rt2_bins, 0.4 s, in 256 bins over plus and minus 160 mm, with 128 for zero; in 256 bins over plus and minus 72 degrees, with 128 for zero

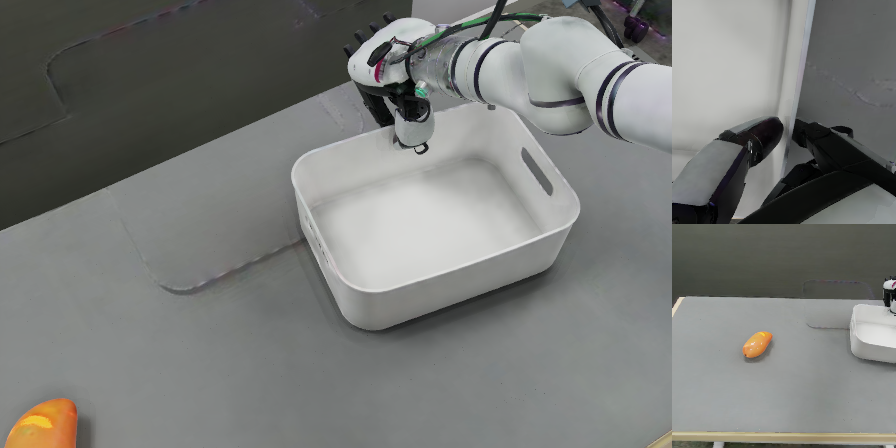R 592 168 72, 8 -15 -99, 89 45 0, 2, tips 31 58 149, 33 86 153, 11 69 89, -8 71 85, -27 74 81. Camera -98 271 764, 63 -3 -77, -5 -100 0

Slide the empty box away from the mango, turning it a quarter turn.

0 128 129 128 128 128 127 174 129 122 130 129 132 129 128 128 128 128 128 128 128 128 128
